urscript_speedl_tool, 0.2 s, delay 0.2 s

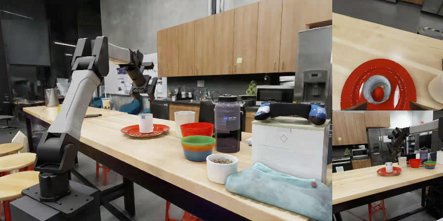R -103 87 1033, 32 65 69, 91 1 -42, 73. Camera 263, 0 13 99, 100 3 0

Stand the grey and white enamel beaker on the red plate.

speedl(in_tool([0.000, 0.000, -0.002, 0.00, 0.00, 0.00]), a=5)
rq_move(1)
